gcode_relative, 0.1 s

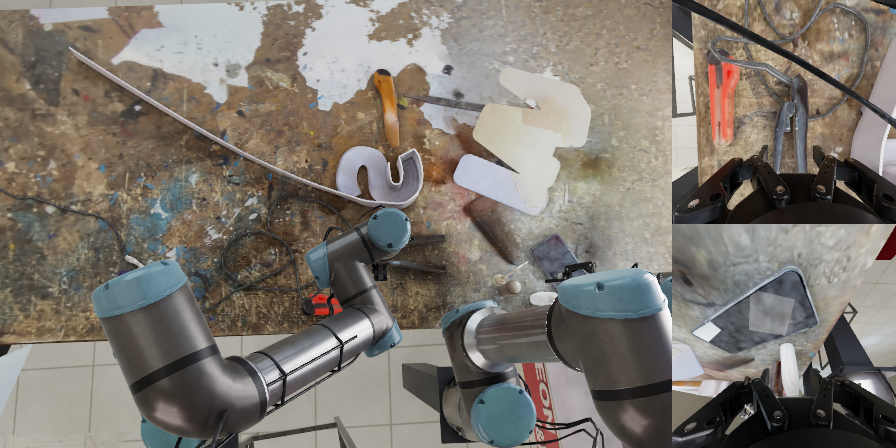R 219 -469 57, 1 77 -64, -100 -1 -3, 68. L 335 -98 24, 0 0 -100, 100 -3 0, 75. Camera 150 3 1333, 19 -1 -98, -3 -100 0

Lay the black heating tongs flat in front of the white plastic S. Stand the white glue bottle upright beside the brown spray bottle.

T1 G91 G1 X-0.3 Y-10.7 Z8.6 A0.0 B0.0 C0.0 S69.4
T2 G91 G1 X0.1 Y0.0 Z13.6 A0.0 B0.0 C0.0 S74.2
